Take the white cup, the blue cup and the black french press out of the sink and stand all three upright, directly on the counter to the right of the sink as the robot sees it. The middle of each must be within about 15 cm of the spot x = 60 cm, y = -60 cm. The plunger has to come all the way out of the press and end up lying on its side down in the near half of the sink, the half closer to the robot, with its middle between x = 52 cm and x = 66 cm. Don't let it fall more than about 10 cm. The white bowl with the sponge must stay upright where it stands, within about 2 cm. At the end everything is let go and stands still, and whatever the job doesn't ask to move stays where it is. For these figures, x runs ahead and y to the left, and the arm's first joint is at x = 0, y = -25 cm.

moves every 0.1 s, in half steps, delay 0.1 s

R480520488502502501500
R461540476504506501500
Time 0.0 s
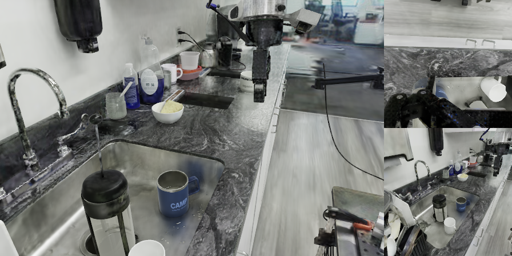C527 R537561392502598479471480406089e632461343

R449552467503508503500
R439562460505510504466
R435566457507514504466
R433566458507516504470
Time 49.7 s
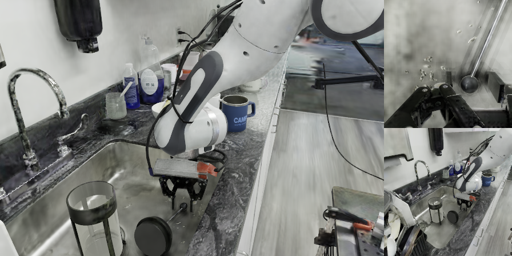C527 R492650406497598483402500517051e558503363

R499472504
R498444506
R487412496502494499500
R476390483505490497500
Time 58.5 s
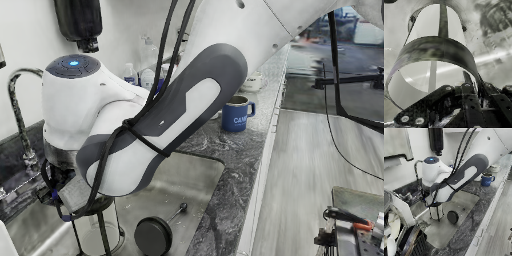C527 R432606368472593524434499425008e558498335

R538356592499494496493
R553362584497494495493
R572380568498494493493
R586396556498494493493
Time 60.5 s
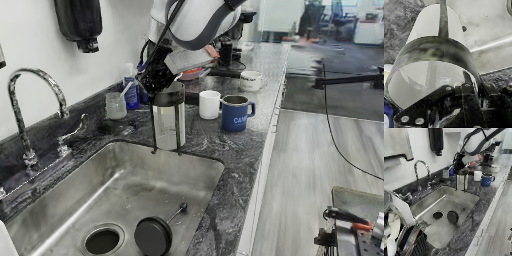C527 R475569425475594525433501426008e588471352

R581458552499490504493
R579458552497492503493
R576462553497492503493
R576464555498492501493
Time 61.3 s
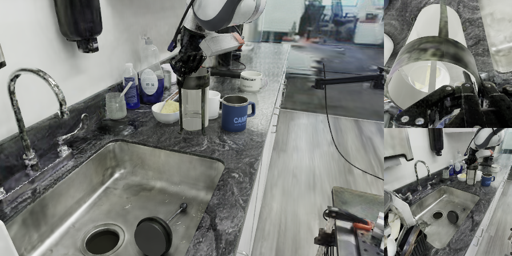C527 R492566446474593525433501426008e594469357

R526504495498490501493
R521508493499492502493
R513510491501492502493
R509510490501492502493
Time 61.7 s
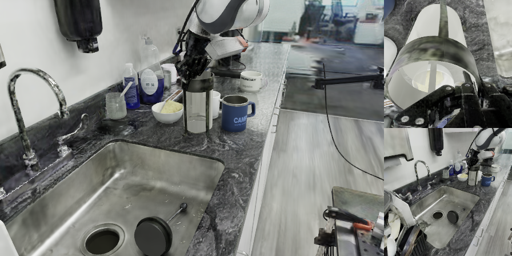C527 R495570447475594524433501425008e594470357

R507510490499492502493
R505502489499494502493
R505498489499494502493
R507502490499494502493
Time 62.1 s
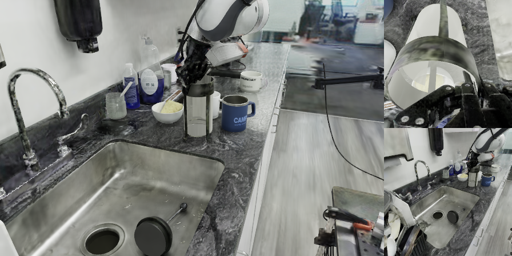C527 R495573447474594524433501425008e593470357

R508508488499492502493
R508508488499492502493
R510510486500492500493
R510514486500494500493
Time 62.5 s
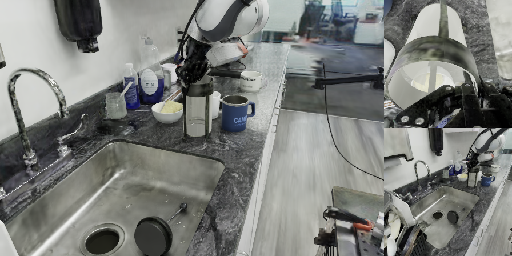C527 R494573447473593524434500425008e593470358

R510514486500494500493
R510514486500494500493
R512514487498494499493
R512514487498494499493
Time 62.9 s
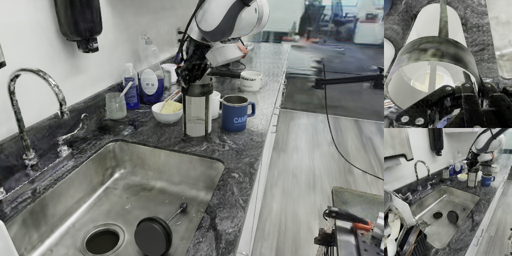C527 R494573448473593524434500425008e593470358

R512514487498494499493
R513514485499494498493
R511514484499494498493
R511514484499494498493
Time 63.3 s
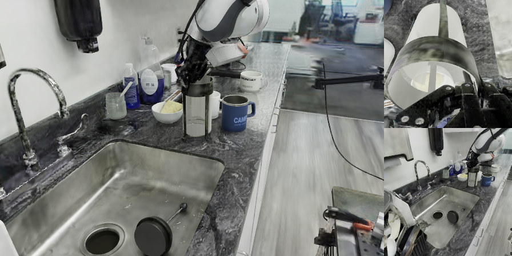C527 R494573448473593524434500425008e593470358

R512514487
R512514487
R509508492498496499535
R505502497498496499535
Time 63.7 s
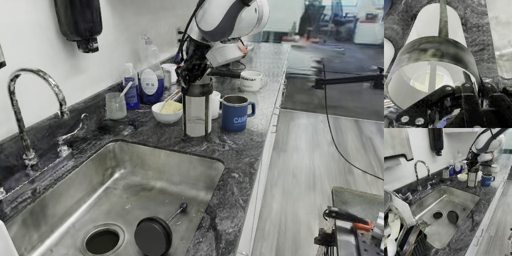C527 R494573448473593524434500425010e593470358

R505502497498496499532
R504496495498494499523
R502492494500494500513
R500488492
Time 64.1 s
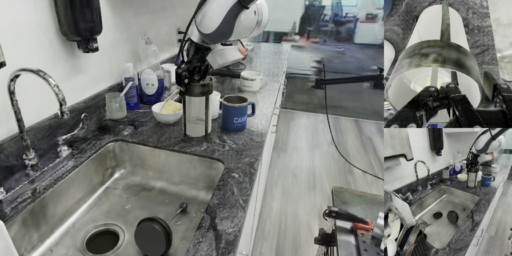C527 R495574448473593524434500425043e592471358

R502448492
R503408490
R516370480
R535348466
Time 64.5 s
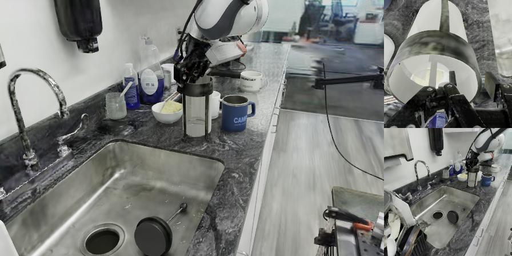C527 R493567448471593524436500423042e595469357

R558356450
R574372436
R574408436495502496500
R569440439495502496500
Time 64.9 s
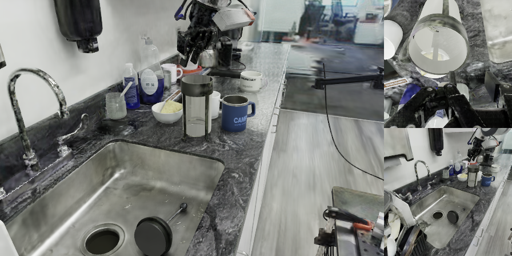C527 R498547444471592524436500423042e606465354

R555472451495502495500
R541492464497502495500
R529500473497502495500
R523502477497502495500
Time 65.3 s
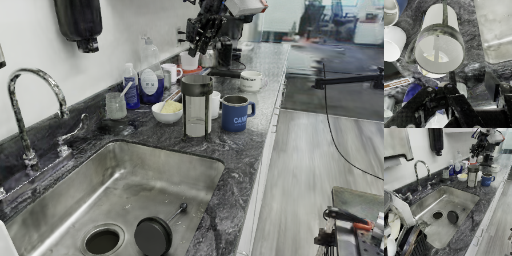C527 R502543441471593524436499423042e613463352

R520500481
R520498481
R518496482
R514496487
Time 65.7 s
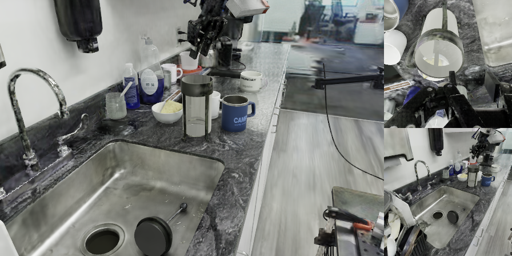C527 R503544439472593523436500423042e615463352

R510496494
R506498500
hold
R498502501
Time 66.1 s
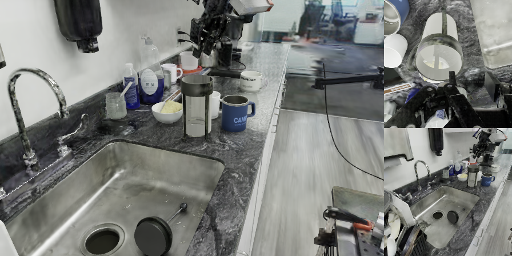C527 R505543438473593523436500423042e617462351

R495502503
R495502503
R497502503
R497502503
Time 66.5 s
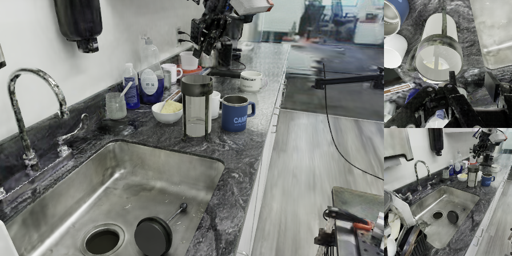C527 R505543438473594523436500423042e617462351

R497502503
R497502503
R497502503
R497502503
R497500503
R497498503
R497498503
R497496503
R497496503
R497496503
R497498503
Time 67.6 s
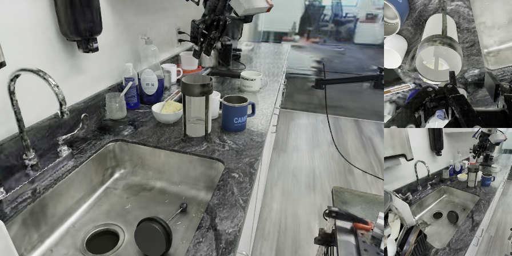C527 R505543438473594523436500423042e616462351

hold
hold
hold
hold
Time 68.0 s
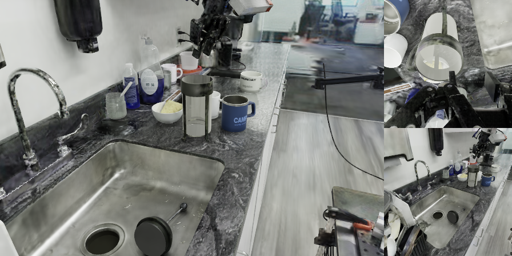C527 R505543438473594523436500423042e616462351

hold
hold
hold
hold
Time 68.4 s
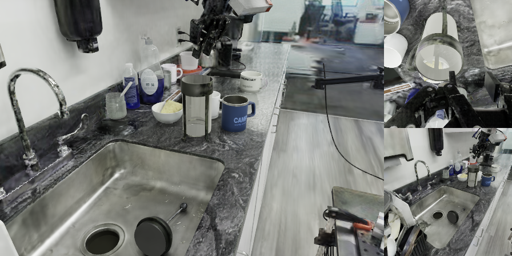C527 R505543438473594523436500423042e616463351

done
